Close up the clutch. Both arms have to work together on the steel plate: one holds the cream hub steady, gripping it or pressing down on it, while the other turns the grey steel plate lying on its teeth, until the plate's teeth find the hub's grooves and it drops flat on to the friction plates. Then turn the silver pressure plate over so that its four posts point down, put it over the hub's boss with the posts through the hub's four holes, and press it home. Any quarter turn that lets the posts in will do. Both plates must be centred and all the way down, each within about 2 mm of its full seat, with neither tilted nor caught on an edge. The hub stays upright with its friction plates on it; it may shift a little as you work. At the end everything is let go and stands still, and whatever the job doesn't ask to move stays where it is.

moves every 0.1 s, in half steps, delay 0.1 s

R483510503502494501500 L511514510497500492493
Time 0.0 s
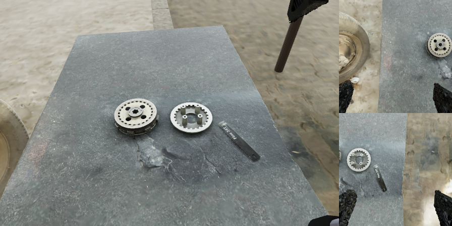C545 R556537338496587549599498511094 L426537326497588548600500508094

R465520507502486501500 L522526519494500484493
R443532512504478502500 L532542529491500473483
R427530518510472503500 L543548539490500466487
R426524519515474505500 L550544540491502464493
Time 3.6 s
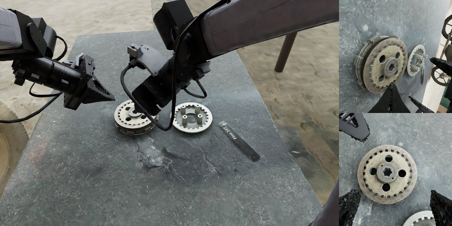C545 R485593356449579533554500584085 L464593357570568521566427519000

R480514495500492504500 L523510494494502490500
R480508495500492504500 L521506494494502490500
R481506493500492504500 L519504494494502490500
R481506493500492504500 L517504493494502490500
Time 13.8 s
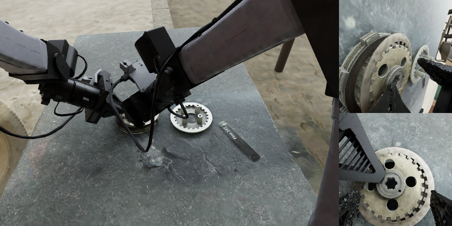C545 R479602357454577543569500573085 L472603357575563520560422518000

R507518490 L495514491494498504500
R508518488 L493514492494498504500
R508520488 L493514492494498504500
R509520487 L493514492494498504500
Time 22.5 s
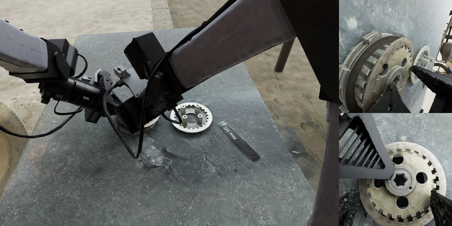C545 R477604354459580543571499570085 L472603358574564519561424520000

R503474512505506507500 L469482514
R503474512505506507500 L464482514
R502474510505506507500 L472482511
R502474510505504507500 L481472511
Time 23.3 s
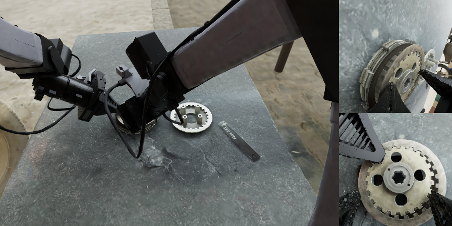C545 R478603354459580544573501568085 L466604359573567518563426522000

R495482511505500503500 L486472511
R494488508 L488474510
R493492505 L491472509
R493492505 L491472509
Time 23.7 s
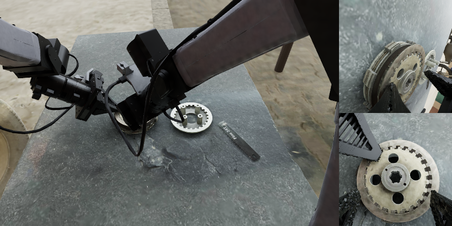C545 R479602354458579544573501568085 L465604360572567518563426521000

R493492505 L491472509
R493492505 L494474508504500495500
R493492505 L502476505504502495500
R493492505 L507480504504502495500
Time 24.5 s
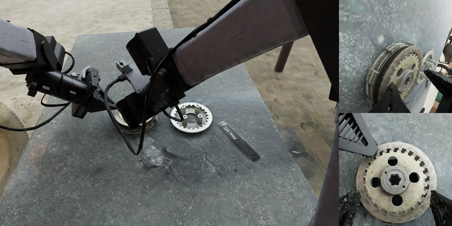C545 R478601355458578546574500568085 L463603360573566518563425521000

L505488503
L503490504
L501492503
L499492502
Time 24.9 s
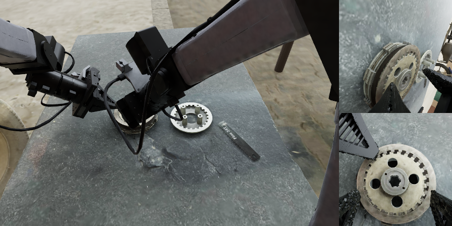C545 R478601355458578546574500568085 L464602360574565518562424521000

L499492502
L499492502
L499494502
L499494502
L499496502
hold
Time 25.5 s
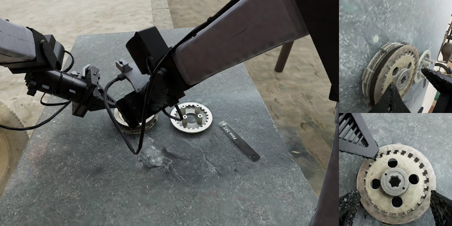C545 R478601356458578546574500568085 L464601361574565518562424520000

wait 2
L511502496
L520502492
L526504488
L530512484
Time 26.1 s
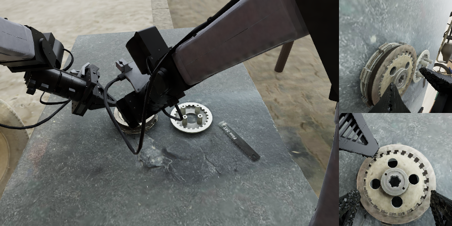C545 R478601356458578546574500568085 L465599361574565519562424519000

L526520484
L515526487495498502500
L508528493495496502500
L506530492
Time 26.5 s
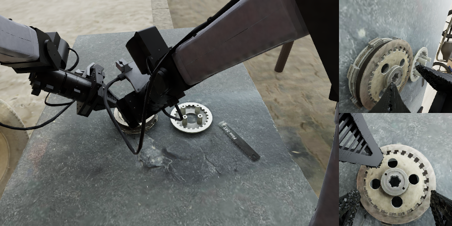C545 R478601356458578546574500568085 L467600359574565519562424518000

L504532491
L503532488495498502500
L503532490
L502534487495498502500
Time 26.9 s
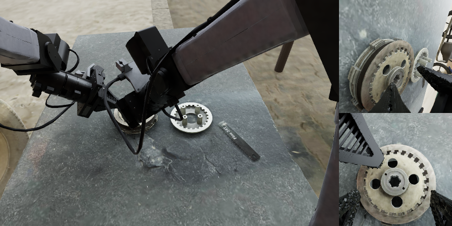C545 R478601356458578546574500568085 L467601359574564520562424518000

L500536487495498502500
L500534487493498501500
L501530489493498501500
L500530491495498502500
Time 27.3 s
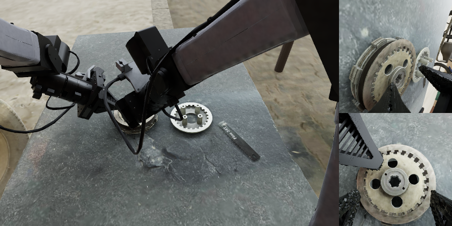C545 R478601356458578546574500568085 L467601359574564519562424518000

L500530491495498502500
L500530491495498502500
L500526491493498501500
L500522496495498502500
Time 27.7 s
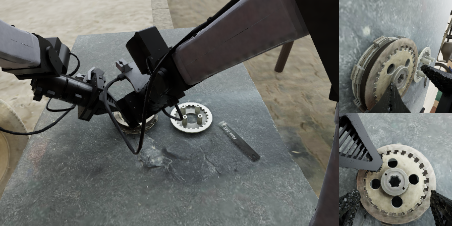C545 R478601356458578546574500568085 L468603358574564519562424518000

L499518497
L500518496
L500516496
L502512496
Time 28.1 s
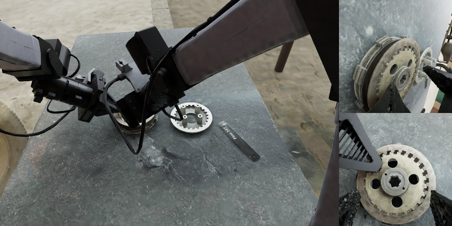C545 R478601356458578546574500568085 L467604358573565520562424519000

L501508498
L503504499
L501504498
L501504498
L501504498
L501504498
L501504498
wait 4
R500504500
R500508500
R499510502
R499514502
R497516501
R497518501
R499520502
R499522502
R500524500
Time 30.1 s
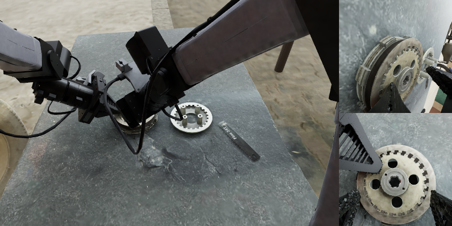C545 R478601356457578546574500568085 L467604358573565519562424520000

R501526498
R501526498
R504528497
R504528497
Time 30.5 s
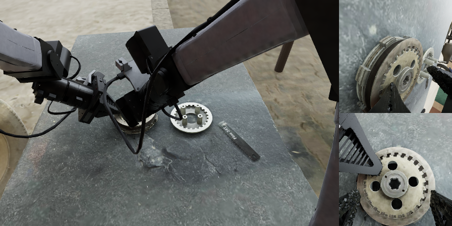C545 R477601356457577547574500568085 L467604358573565519562424520000

R504528497
R504526495
R505520494
R503512495
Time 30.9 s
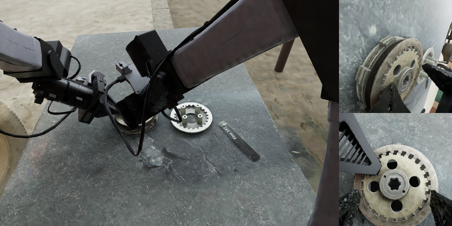C545 R478603356458578546573500568085 L467604358573565519562424520000

R502504496
R502504496
R504504497
R504506497
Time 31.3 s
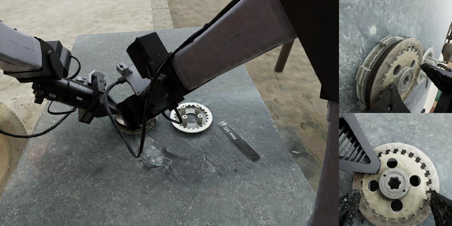C545 R477603356457577547573500568085 L467604358573565519562424520000

R502504496
R502504496
R502504496
R504504497
R504504497
R502504496
R502504496
R502504496
R504504497
R502504496
R502504496
R502504496
R504504497
R504504497
R502504496
R502506496
R504506497498496499500
R504504497498494499500
R503504495498490499500
R503504495498488499500
R504504495498486499500
R504504495498486499500
R503504495498486499500
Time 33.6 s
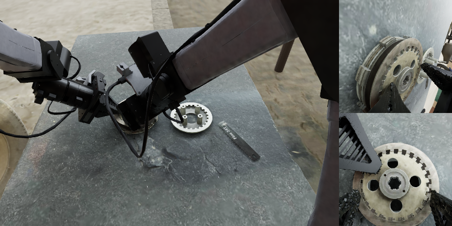C545 R478603356455577545571500571085 L467604358573565519562424520000

R503504495498486499500
R503504495498484499500
R504504493498484499500
R503504495498486499500
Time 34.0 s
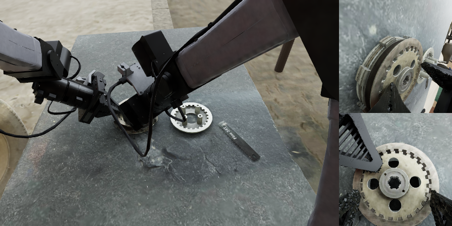C545 R478603356453577543567500574085 L467604358573565519562424520000

R503504495498488499500
R501504494498490499500
R501504494498492499500
R503504495496494498500
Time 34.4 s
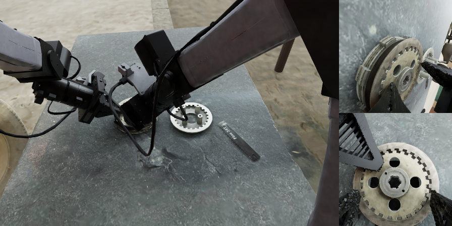C545 R478603356452577542565500576085 L467604358573565519562424520000

R503504495496494498500
R502504496
R502504496
R501504498
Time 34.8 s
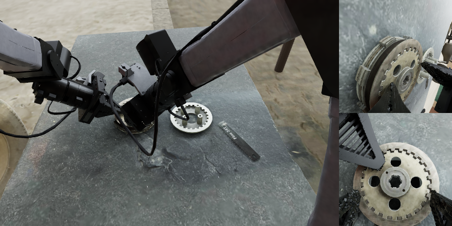C545 R478603356450577540563500578085 L467604358573565519562424520000

hold
hold
hold
R501502498
hold
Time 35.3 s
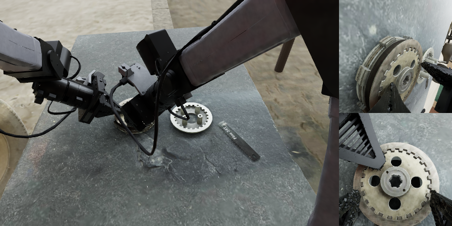C545 R478603356451577540563500578085 L467604358573565519562424520000

hold
R502502496
hold
R495486506506500505500
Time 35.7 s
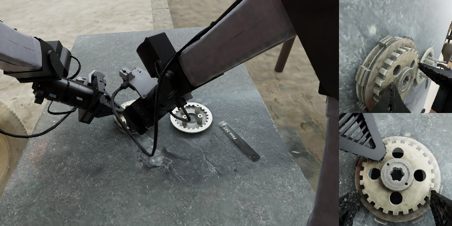C545 R479606354453580537562500578085 L467604358574565519562424520000

R495486506506500505500
R495486506506500505500
R495486506506500505500
R495486506506500505500
R495488506505500504500
R496488505505500504500
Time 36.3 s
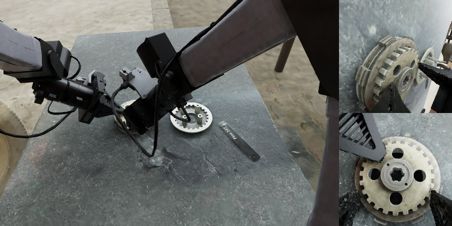C545 R479606355452579538562500578085 L467604358574565519562424520000

R496488505
R496488505
R496488503
R496488503
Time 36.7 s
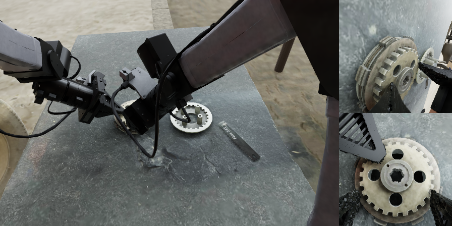C545 R479606355452579538562500578085 L467604358574565519562424520000

R496490503
R498490504
R496490503
R496490503
R498490504
R498490504
R498492504
R498494504
R498496504
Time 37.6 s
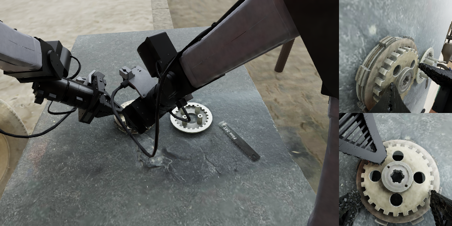C545 R479605355451578538562500578085 L467604358574565519562424520000

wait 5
R506478496 L495482497
R513456491 L490462497
R547436485495502496500 L476440490503502508514
R583430480490502488500 L463418484506506514507
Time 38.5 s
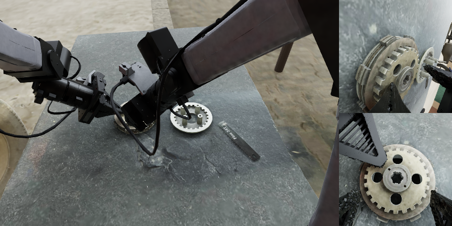C545 R480598355450576541563500578085 L467604357573566518562425522003

R604454484483502480500 L468420484514508520510
R602476487478500476500 L477426482519510525500
R596494487475498474500 L486432488524512528500
R568508480476496477500 L487440494523510522500
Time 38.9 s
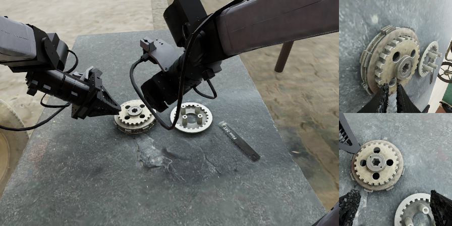C545 R496589357457581540567499574085 L464600355566573516571432518012

R570504481477494478500 L495446491523512525509
R573496482477494478500 L499448488524514528509
R574490490478496481500 L500446487526514528505
R560516491481496484500 L501446480529516532509
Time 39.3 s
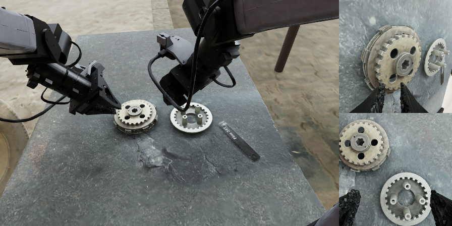C545 R507587358465587535569499573085 L466598354558580517580440508021

R537544487482494487500 L497452479529516536509
R521554484483492489500 L494456484525512530505
R512562484483494489500 L493454488527514531509
R507570486482494491500 L491454487529516536509
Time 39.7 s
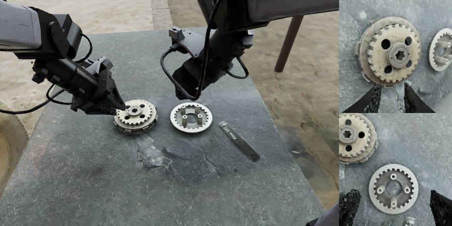C545 R511587359467588534568498573085 L467597351547586519588453498033

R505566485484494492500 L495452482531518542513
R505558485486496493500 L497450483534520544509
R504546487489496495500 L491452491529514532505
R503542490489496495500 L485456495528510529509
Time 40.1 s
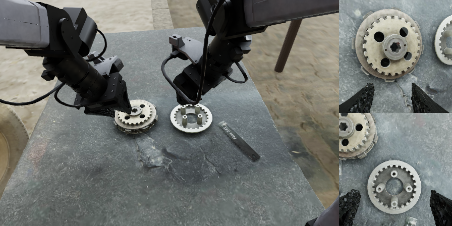C545 R511590358468589531568499573085 L470595347532592522594471485046

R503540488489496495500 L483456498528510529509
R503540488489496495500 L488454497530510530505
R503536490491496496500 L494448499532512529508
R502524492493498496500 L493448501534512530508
